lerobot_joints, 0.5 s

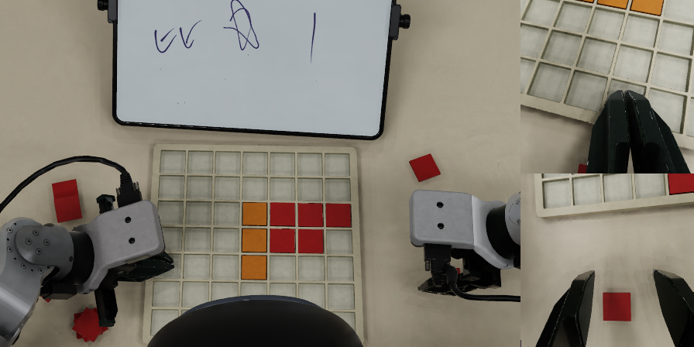R joints -41 -80 51 0 31 12 61, 246 -185 32, 2 52 -85, 99 -10 -4, 46. L joints -29 45 -29 -5 -11 28 -58, 260 79 14, 14 -70 -70, -98 -18 -1, 2. Camera -4 7 864, 39 -3 -92, -4 -100 2
{"right_j1.pos": -40.5, "right_j2.pos": -80.3, "right_j3.pos": 50.6, "right_j4.pos": -0.2, "right_j5.pos": 30.6, "right_j6.pos": 12.0, "right_j7.pos": 60.9, "right_grip.pos": 56, "left_j1.pos": -28.8, "left_j2.pos": 45.2, "left_j3.pos": -28.8, "left_j4.pos": -5.4, "left_j5.pos": -10.9, "left_j6.pos": 27.8, "left_j7.pos": -57.7, "left_grip.pos": 3}

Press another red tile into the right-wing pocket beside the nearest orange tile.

{"right_j1.pos": -34.3, "right_j2.pos": -82.3, "right_j3.pos": 49.5, "right_j4.pos": 7.4, "right_j5.pos": 31.9, "right_j6.pos": -1.2, "right_j7.pos": 61.4, "right_grip.pos": 56, "left_j1.pos": -28.8, "left_j2.pos": 45.0, "left_j3.pos": -29.2, "left_j4.pos": -5.3, "left_j5.pos": -11.0, "left_j6.pos": 28.6, "left_j7.pos": -58.0, "left_grip.pos": 3}
